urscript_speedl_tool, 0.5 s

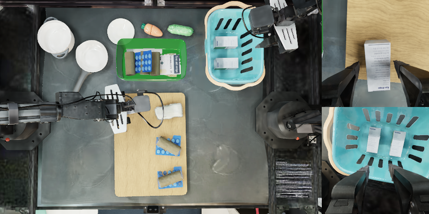R 293 676 221, -30 94 -15, -21 9 97, 31. L -109 822 23, 20 98 3, 19 -1 -98, 56. Camera 868, 2 100 4, 100 -2 0

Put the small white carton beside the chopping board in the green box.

speedl(in_tool([-0.017, 0.004, 0.030, 0.03, 0.00, 0.16]), a=5) # right
rq_move(125) # right
speedl(in_tool([0.000, 0.000, 0.000, 0.00, 0.00, 0.00]), a=5) # left
rq_move(29) # left
